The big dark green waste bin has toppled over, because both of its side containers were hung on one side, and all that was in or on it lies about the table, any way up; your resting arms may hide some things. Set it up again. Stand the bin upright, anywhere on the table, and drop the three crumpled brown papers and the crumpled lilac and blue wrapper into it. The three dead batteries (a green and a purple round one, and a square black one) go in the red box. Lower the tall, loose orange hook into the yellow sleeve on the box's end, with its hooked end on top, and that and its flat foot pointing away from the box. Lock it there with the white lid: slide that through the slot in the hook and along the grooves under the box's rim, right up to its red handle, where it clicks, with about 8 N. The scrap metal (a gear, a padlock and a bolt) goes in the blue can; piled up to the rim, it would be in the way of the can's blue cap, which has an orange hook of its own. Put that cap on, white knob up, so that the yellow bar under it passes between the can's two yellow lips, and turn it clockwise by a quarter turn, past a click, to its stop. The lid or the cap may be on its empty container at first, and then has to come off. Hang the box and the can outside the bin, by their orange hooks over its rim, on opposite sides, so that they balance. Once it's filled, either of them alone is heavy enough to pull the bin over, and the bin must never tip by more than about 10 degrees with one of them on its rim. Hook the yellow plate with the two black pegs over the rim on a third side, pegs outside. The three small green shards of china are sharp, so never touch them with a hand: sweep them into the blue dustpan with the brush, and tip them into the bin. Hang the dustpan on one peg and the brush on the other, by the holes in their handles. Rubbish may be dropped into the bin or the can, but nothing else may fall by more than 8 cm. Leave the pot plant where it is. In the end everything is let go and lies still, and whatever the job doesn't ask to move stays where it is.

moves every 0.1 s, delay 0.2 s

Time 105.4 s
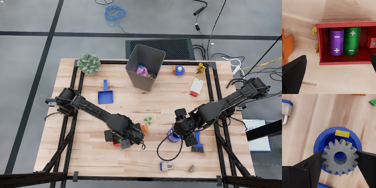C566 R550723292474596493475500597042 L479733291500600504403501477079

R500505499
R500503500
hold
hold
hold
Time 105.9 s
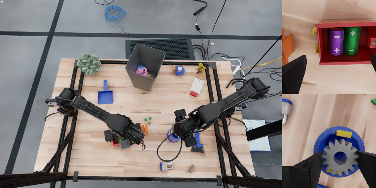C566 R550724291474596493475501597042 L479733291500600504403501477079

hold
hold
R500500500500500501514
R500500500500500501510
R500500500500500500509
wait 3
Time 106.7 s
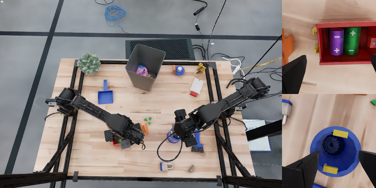C566 R550724292473596493475500597052 L479733291500600504403501477079

R503481501500500500505
R505461502500500500505
R505450502500500501527
R506452502500500500524
R502471500499500500514
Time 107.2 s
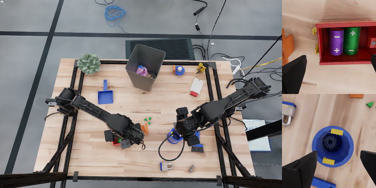C566 R551715292473596493475500597061 L479733291500600504403501477079

R501490500
hold
hold
hold
R496503495500501501500
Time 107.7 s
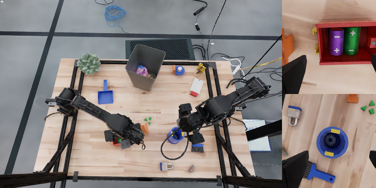C566 R551705292473596493476500597079 L479733291500600504403501477079

R488514484501503502500
R479528467501505504500
R474539452501506507500
R478548440500508509500
R485553435498508510500
R494554437497508510500
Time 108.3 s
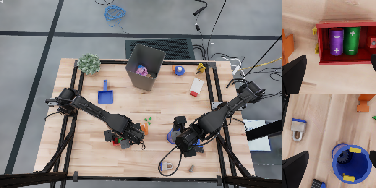C566 R543717278466594496482497598079 L479733291500600504403501477079

R501549445496507509500
R507539457496505508500
R506524474497504505500
R503510489
R500501498
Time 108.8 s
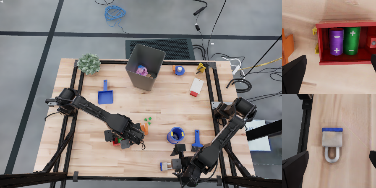C566 R542741251451587497494500600079 L479733291500600504403501477079

hold
hold
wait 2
R497504499500499500487
R493510500500499500487
R492514501500500500492
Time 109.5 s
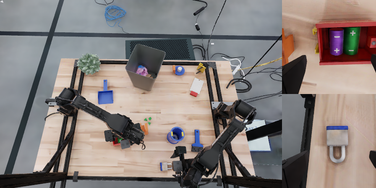C566 R542742250450586497495500600077 L479733291500600504403501477079

R493515501
R495509501
R496509500
R494511499
R493514499
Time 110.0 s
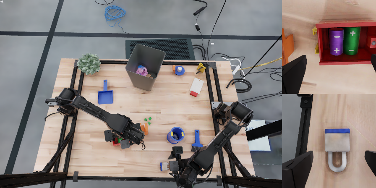C566 R539747250450586497495501600067 L479733291500600504403501477079

R495510499
R495509499
R494510499
R494510500
R496507500
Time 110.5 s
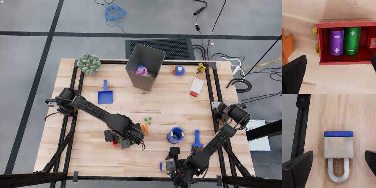C566 R536752250450586497495501600067 L479733291500600504403501477079

R497505499
R499504499
R499502500500499500460
R500501500500499500460
R500501500500500500460
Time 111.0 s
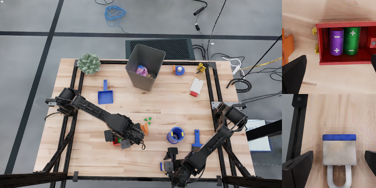C566 R534755250450586497495501600061 L479733291500600504403501477079

R500501500500500500460
R500501500500500500460
R500500500500500500460
R501480501
R501461501
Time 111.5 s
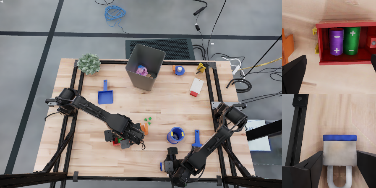C566 R534755250450586497494501600041 L479733291500600504403501477079

R500448500
R500448500
R500468500
R500489500
hold
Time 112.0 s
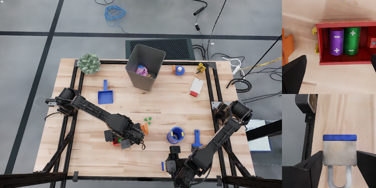C566 R534737250450587497494500600041 L479733291500600504403501477079

hold
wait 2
R500497504499501499490
R501491515496504494490
R505482529492508489490
R511473542488513484490
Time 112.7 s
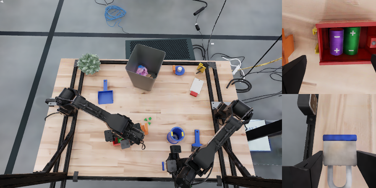C566 R535735251451587496495501600041 L479733291500600504403501477079

R520466550485516481490
R530462554482519478490
R539458553480521477490
R547457547479522477490
R551458539479522479490
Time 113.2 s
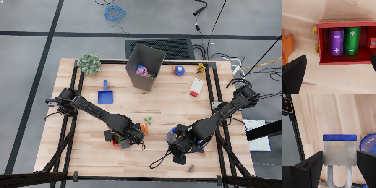C566 R544719274477596484526522594041 L479733291500600504403501477079

R550461530480521481490
R545466521482518485490
R536474513486513488490
R522484506492508493490
R508494502497503497490
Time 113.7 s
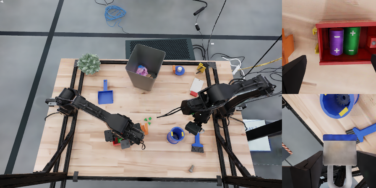C566 R567699289496590457566535566041 L479733291500600504403501477079

R501498500
hold
hold
hold
hold
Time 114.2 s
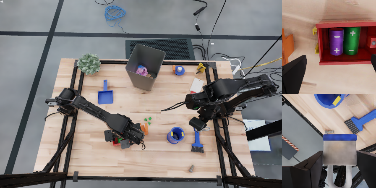C566 R571697290497588452571535561041 L479733291500600504403501477079

hold
R496503498498502498490
R487511495492508492490
R476522492485515484490
R467531493480522478490
R464534496476525475490
R465534502474525474490
R470529507475523476490
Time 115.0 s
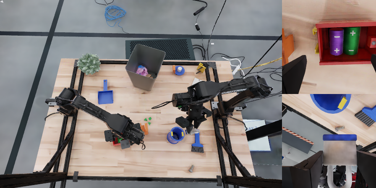C566 R561706288502576435590527535041 L479733291500600504403501477079

R478523509480519481490
R487513507487512488490
R495505503495505495490
hold
hold
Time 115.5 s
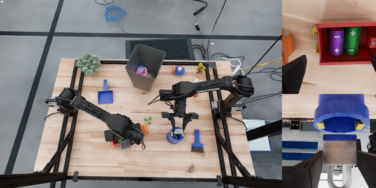C566 R549718290497550414600502498041 L479733291500600504403501477079

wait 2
R500501499
R500502497
R501504496499500500490
R501504497
R501503497
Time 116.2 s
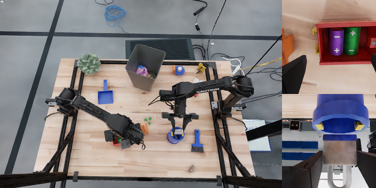C566 R549718290497550413600502498041 L479733291500600504403501477079

R500503496
R500503496
R500503497
R501503498
R500504499
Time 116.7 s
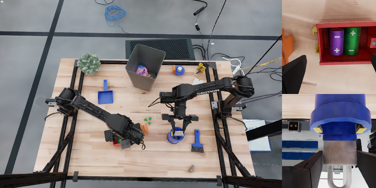C566 R550720288497549413600502498041 L479733291500600504403501477079

R500505499499499500490
R500504499
R501504499
R501504499
R500505499
